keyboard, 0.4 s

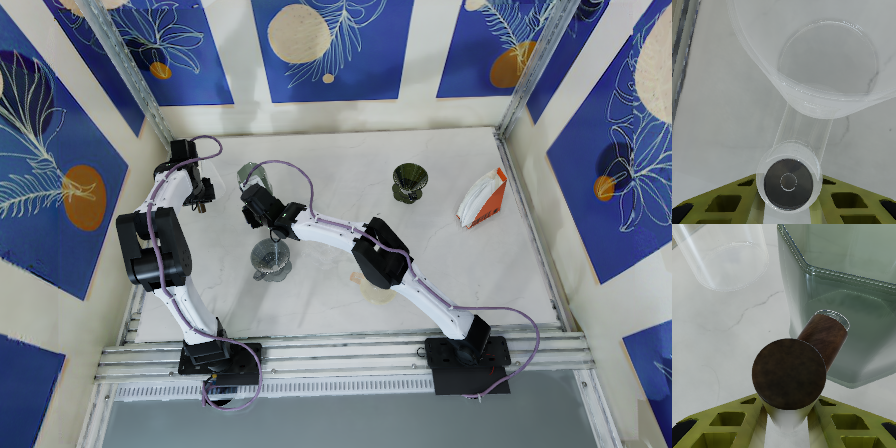R -263 886 592, -52 59 62, 81 9 58, 19. L -421 860 610, -24 89 38, 95 14 28, 20. Camera 971, -2 86 51, 100 3 0

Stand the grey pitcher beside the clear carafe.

R> d2 f28 s4 k1 l1 x19 L> a1 f20 x20
